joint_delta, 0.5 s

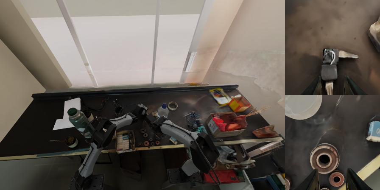R joints 37 89 61 -58 21 76, 258 -191 105, 27 -24 -93, -64 -77 1, 31. L joints -41 138 99 -9 -3 -4, 465 -81 22, 54 -41 -74, -59 -81 1, 26. Camera -91 -37 907, 67 -4 -74, -7 -100 0

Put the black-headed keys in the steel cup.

L501500482501500502499
